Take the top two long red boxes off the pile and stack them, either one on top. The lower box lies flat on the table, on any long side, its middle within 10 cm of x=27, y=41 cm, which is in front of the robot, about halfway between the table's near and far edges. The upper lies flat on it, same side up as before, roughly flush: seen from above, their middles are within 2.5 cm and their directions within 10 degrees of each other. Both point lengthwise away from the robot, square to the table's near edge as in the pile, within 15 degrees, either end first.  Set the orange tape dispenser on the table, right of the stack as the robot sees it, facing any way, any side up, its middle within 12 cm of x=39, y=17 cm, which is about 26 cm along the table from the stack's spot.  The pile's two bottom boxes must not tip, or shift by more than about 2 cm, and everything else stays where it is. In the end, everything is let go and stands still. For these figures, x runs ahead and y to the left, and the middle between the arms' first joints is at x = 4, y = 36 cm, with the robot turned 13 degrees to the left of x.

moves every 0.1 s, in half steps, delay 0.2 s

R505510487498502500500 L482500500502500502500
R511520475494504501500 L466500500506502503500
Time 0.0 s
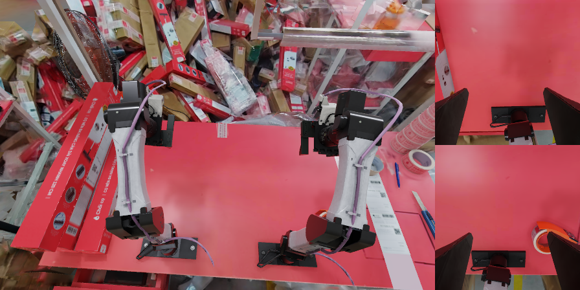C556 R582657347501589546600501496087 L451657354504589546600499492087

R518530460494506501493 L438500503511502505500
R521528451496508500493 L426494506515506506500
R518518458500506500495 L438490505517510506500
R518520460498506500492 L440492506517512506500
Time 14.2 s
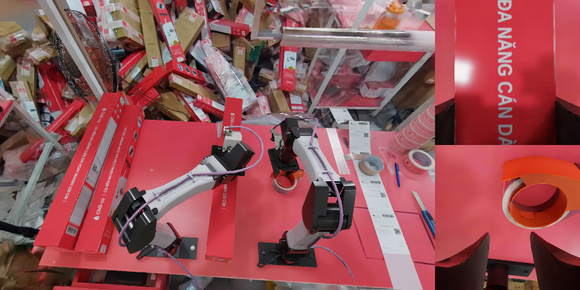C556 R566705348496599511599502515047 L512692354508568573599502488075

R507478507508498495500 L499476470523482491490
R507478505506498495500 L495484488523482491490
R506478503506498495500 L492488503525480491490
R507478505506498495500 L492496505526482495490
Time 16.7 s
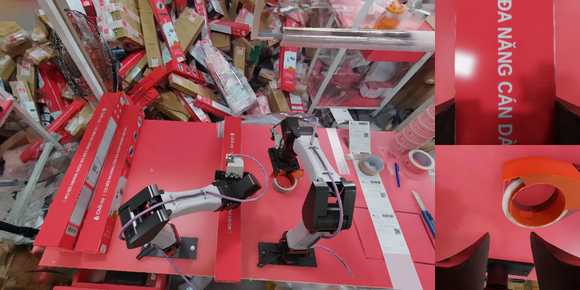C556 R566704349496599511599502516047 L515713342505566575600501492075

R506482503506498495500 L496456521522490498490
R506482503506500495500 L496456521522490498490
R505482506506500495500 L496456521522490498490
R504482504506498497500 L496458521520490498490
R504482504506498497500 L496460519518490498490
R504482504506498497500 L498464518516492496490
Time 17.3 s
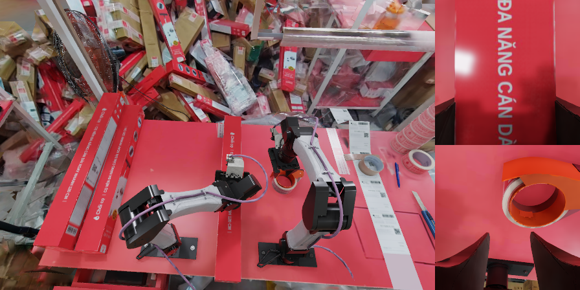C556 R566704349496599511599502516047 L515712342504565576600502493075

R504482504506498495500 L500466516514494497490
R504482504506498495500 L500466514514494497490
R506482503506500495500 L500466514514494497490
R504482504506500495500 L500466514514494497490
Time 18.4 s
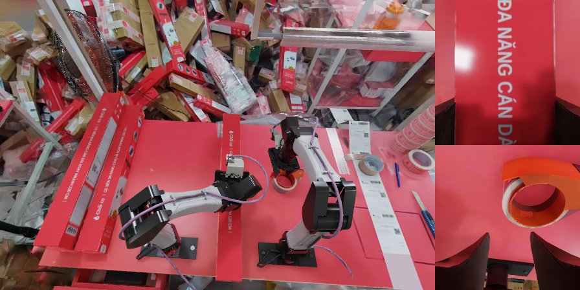C556 R566704349496599511599502516047 L515711343503563578600502494075

R505482506506498497500 L491512509506496501490
R505482506506498497500 L487522505504496504490
R504482504506498497500 L487528505503498506490
R504482504506500495500 L487530505503498506490
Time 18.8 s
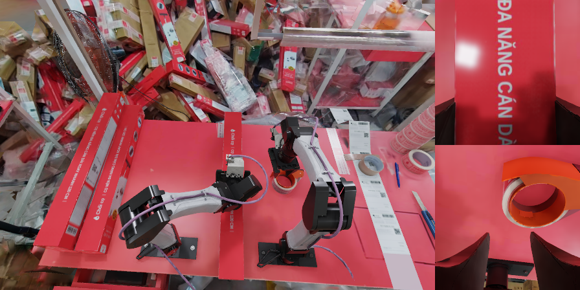C556 R566704349496599511599502516047 L517712344506561579600498494075

R504482504506500495500 L487532505501498508490
R507482505506498495500 L483540494495502511490
R505482506506498497500 L480550484488504515490
R505482506506498497500 L480540486489504513490
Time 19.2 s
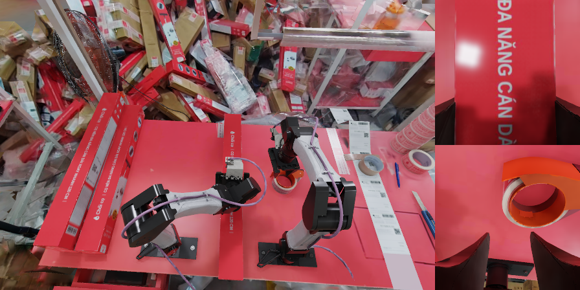C556 R566704349496599511599502516047 L517716343506561579600497494075

R505482506506500495500 L485524492493502511490
R505482506506498495500 L486512498499500508514
R505482506506498495500 L486512498499500508512
R505482506506498497500 L486512498499500508509
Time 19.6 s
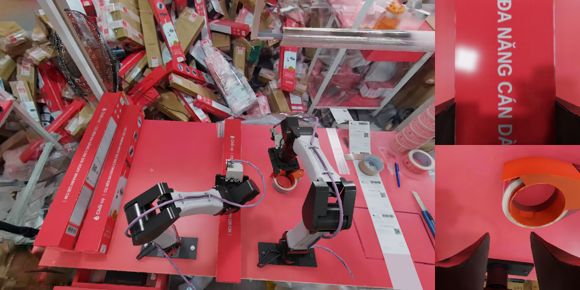C556 R566704349496599511599502516047 L516720342506564576600499493076

R505482506506500497500 L486512498497500508500
R505482506506500497500 L486514498497500508500
R505482506506498495500 L487512495497502506500
R505482506506498495500 L496478500500502502500
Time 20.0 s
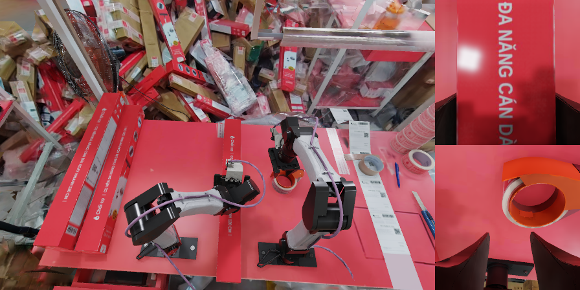C556 R566704349496599511599502516047 L516719342506564577600500493086

R505482506506498495500 L504442504502502498500
R505482506506498497500 L504406504
R505482506506498497500 L507380505
R505482506506500497500 L487374513502500500500
R505482506506500495500 L470374519
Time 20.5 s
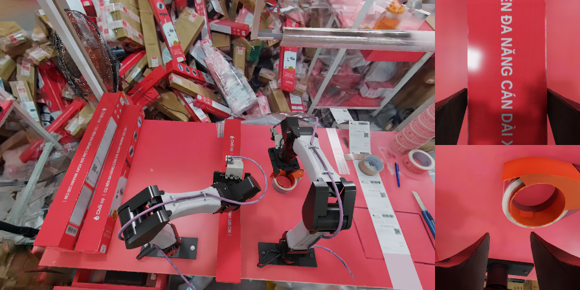C556 R566704349496599511599502516047 L516708342506564577600499493086

R505482506506498495500 L447410530501502508500
R507482505506498495500 L433446533499504510500
R505482506506498497500 L423478528494506517500
R505482506506500497500 L449496513492510517500
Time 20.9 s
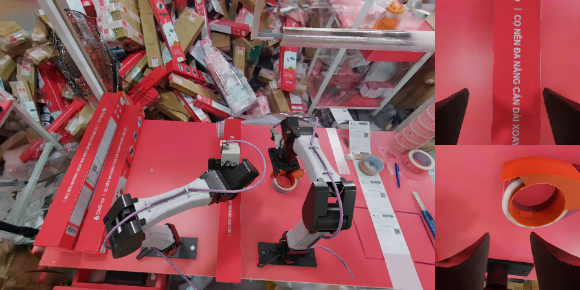C556 R566704349496599511599502516047 L508690347504561580600499497086

R505482506506500497500 L449502513492512517500
R505482506506498495500 L442504518490512517500
R505482506506498495500 L424502526492510517500
R505482506506498495500 L428494526494510515500
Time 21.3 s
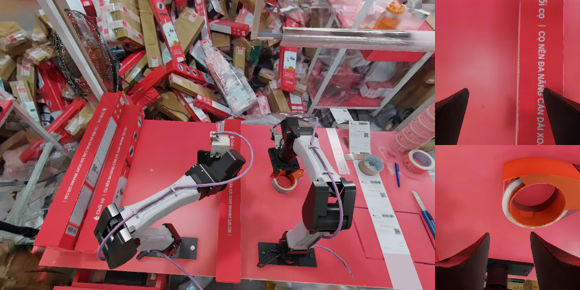C556 R566704349496599511599502516047 L498686352500561580600504497086

R505482506506500497500 L434490525494512515500
R505482506506500497500 L438486527493514513500
R505482506506498497500 L460488520495516511500
R505482506506498495500 L460482518497516508500
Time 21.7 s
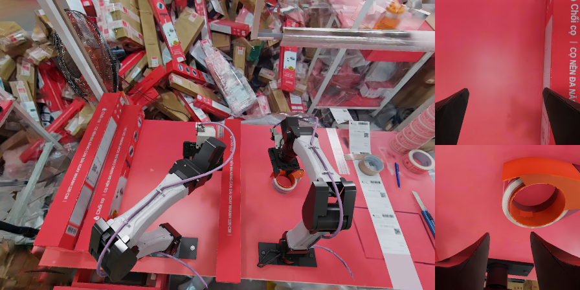C556 R566704349496599511599502516047 L485682358495560580600509500086

R505482506506498495500 L450478521497516508500
R505482506506500495500 L437472527499512508500
R505482506506500497500 L462476520499514506500
R505482506506498497500 L464478518499516506500
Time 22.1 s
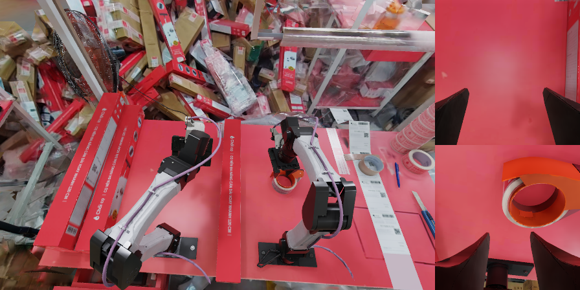C556 R566704349496599511599502516047 L476680361492560580599513500086

R505482506506498497500 L454480521498516504500
R505482506506498495500 L436476525499514506500
R505482506506500495500 L464478518500516504500
R505482506508500495500 L466484518498518504500
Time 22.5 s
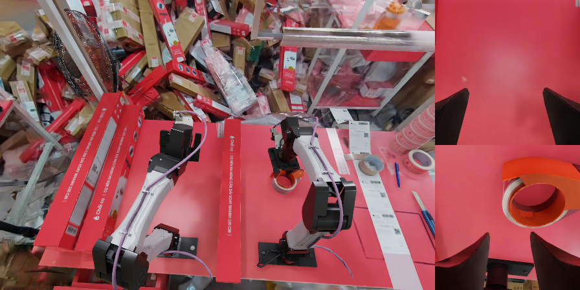C556 R566704349496599511599502516047 L462677364488560579598518501086

R505482506506498497500 L454490521496518504500
R504482504506498497500 L435490527494514505500
R504482504506498497500 L464494522494516503500
R504482504506500495500 L466496520496518502500
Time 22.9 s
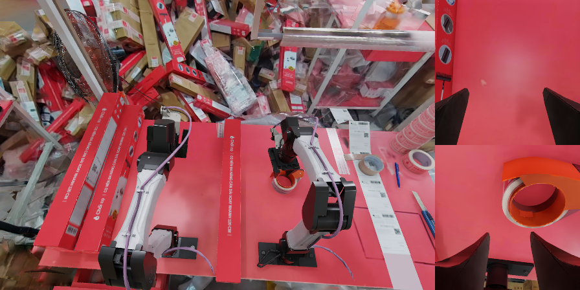C556 R566704349496599511599502516047 L453675366487559579598520501086

R504482504506500495500 L456490517498518502500
R506482503506500495500 L434486519498514502500
R504482504506498497500 L460488518500516502500
R504482504506498497500 L462492516498518500500
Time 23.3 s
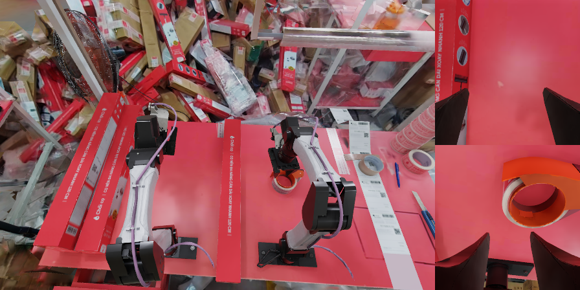C556 R566704349496599511599502516047 L441674368485560578597523501086

R504482504506498495500 L453492513498518500500
R504482504506500495500 L433490513498516500500
R504482504506500495500 L461496510498516500500
R504482504506498497500 L463498510498518498500
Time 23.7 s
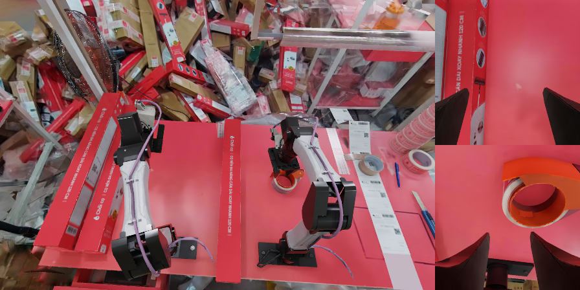C556 R566704349496599511599502516047 L429672370483560578597525501086

R505482506506498497500 L452496507500518498500
R504482504506498497500 L432494507500514498500
R504482504506500495500 L461498508500516498500
R504482504506500495500 L463498508500518496500
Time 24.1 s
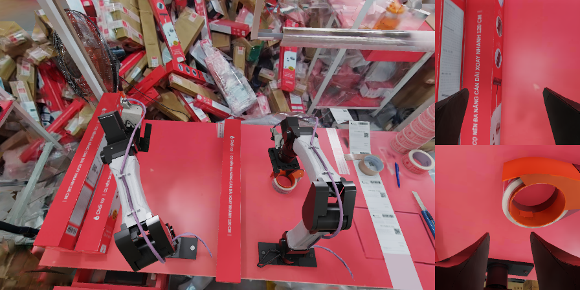C556 R566704349496599511599502516047 L420671370483560578596526501086

R506482503506500495500 L450498505500516496500
R504482504506498497500 L430496503502514498500
R504482504506498497500 L458500504502516496500
R504482504506498495500 L460500504502516496500
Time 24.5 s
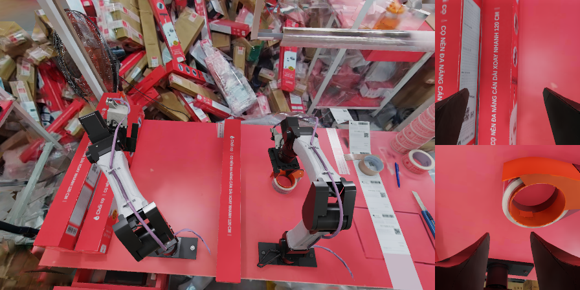C556 R566704349496599511599502516047 L407671369482560578596527500086

R504482504506500495500 L450498503502516496500
R504482504506500495500 L430498500502514496500
R505482506506498497500 L456504501502514496500
R505482506506498497500 L456504503504516496500
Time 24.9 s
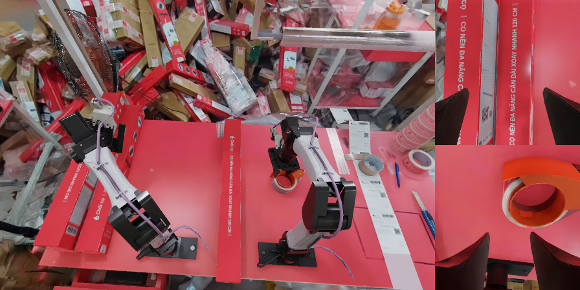C556 R566704349496599511599502516047 L396670368483561577596528500086

R504482504506498497500 L450500501506516495500
R504482504506500495500 L429502498504514496500
R504482504506500495500 L436520501504514496500
R507482505506500495500 L449526508506514495500
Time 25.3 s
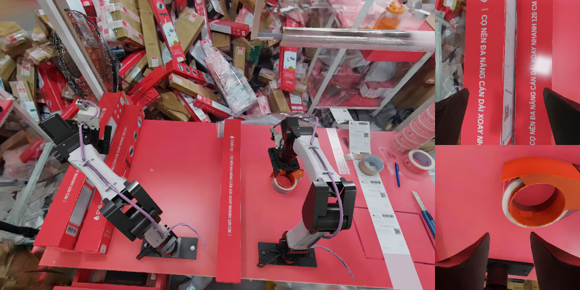C556 R566704349496599511599502516047 L385670366483561577596528499086

R504482504506498497500 L461528510506514495500
R505482506506498497500 L471518511508514497500
R504482504506498497500 L481518512508512497500
R505482506506500495500 L491520511506510495500
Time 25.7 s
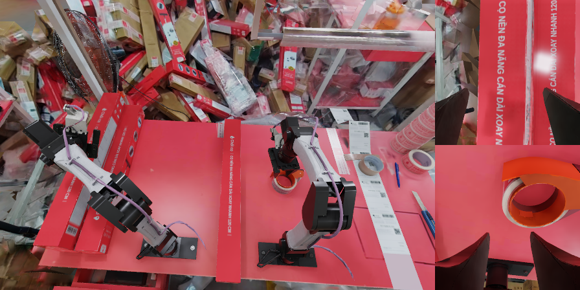C556 R566704349496599511599502516047 L377675365484562577596527498086

R504482504506500495500 L497526510503510494500
R505482506506500495500 L499532508501508490500
R505482506506498497500 L501536506501508490500
R505482506506498497500 L501538506501506490500
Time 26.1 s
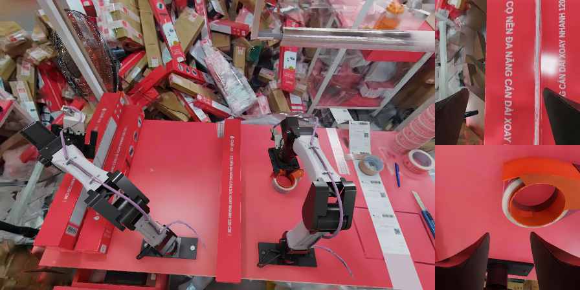C556 R566704349496599511599502516047 L374676366484561578596529497086

R505482506506498497500 L500538504501506490500
R505482506506500495500 L504546502499506488500
R505482506506500495500 L506546499499506486500
R504484504506500497500 L508542499499506486500
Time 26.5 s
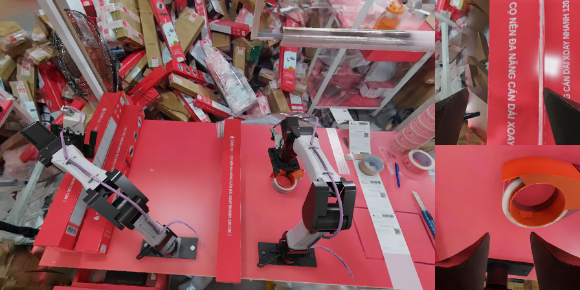C556 R566704349496599511599502516047 L373677367483560578595530497086

R504486504506498497500 L508536499501506488500
R504486502506498497500 L508534499501506488500
R504488502 L510534499499506488500
R504488500 L510532499499506488500
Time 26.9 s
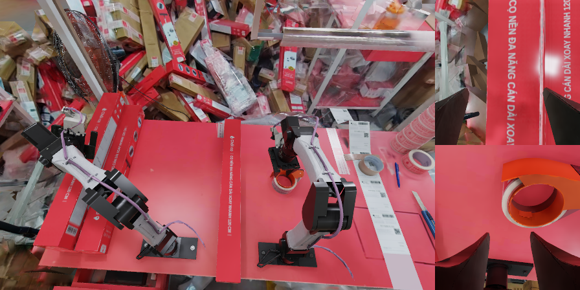C556 R566704349496599512599502516047 L373678367483560578595530498086

R504490500 L510530499501506488500
R504490500 L510530499501506488500
R504490500 L510532499501506488500
R504490500 L510530499501506488500
R502490500 L510530499501508488500
R502490500 L510530499501506488500
R502492500 L510528501501506488500
